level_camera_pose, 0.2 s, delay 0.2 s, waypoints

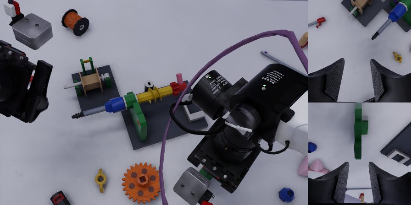R 166 567 194, -5 100 -7, -78 1 63, 34. L -194 503 275, 29 77 57, 89 0 -46, 46. Camera 706, 5 88 47, 100 -5 0
R541642298495600493422501563034 L451626319529577557589500454046

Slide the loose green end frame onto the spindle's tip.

R541644298495600493423501563029
